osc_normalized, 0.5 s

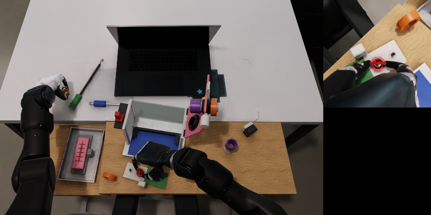R 344 69 21, -38 33 -86, 65 76 1, 24, tips 10 93 162, 10 140 177, -5 101 117, -19 108 113, -38 117 110. L 612 375 30, 5 -26 -96, 97 24 -2, 24, tips 11 104 158, 11 154 161, 26 112 111, 34 109 111, 57 108 108. Camera 133 -19 880, 47 4 -88, 9 -100 0

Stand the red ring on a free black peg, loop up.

[0.015, 0.002, 0.019, 0.008, 0.005, -0.001, -0.11, 0.000, -0.006, 0.003, 0.002, 0.018, 0.004, 0.000, 0.000, 0.000, 0.000, 0.000, 0.000, 0.000, 0.000, 0.000, -0.013, -0.006, 0.000, -0.008, -0.007, -0.007, 1.00, 0.000, 0.000, 0.000, 0.000, 0.000, 0.000, 0.000, 0.000, 0.000, 0.000, 0.000, 0.000, 0.000, 0.000, 0.000]
